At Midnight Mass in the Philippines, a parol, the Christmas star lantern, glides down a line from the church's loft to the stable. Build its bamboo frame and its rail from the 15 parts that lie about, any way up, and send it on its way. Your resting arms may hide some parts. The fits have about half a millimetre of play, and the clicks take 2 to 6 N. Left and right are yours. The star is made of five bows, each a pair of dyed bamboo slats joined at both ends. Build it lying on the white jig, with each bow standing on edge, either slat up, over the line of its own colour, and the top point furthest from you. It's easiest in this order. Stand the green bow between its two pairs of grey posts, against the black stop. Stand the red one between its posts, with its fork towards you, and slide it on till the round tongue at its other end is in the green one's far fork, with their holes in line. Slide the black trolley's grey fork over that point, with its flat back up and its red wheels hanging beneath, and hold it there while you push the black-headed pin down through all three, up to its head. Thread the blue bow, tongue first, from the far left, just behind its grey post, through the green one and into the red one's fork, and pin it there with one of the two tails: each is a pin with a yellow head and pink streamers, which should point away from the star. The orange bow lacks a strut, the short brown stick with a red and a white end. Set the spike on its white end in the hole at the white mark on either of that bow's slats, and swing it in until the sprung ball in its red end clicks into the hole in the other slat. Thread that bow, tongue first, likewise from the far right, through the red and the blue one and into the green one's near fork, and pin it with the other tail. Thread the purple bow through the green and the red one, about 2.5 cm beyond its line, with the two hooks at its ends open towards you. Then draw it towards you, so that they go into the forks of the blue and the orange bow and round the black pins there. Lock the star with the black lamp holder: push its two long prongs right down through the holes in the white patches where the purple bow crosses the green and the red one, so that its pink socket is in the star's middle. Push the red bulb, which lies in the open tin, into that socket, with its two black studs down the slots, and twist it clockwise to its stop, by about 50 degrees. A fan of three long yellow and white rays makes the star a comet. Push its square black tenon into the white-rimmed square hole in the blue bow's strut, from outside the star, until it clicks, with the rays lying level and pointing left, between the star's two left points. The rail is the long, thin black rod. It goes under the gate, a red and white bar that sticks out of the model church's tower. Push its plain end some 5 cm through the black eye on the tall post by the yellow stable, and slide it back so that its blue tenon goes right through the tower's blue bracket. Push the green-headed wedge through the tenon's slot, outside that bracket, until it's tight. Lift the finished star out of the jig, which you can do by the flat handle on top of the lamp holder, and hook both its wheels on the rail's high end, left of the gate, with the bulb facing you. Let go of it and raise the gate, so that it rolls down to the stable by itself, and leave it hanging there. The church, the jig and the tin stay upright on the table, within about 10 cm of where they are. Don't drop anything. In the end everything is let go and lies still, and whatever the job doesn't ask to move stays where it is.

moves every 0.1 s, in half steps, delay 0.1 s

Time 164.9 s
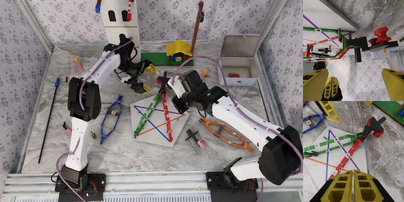C561 R520702361464583543575499566000 L494711389575564484527492596092

R593472498489520491500 L476526492524518511500
R575476493490516493500 L480520494519514509500
R576482485488514492500 L479520495521514511500
R580482478485516492500 L476524492521516511500
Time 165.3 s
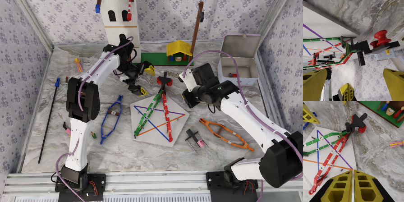C561 R531698365471584545582498558000 L492713388571569485535484592092

R594478478485520492500 L472526490523518514500
R575480475488516492500 L479522495519516509500
R572480466486514494500 L478522496521516511500
R577480462486516494500 L476524495521518511500
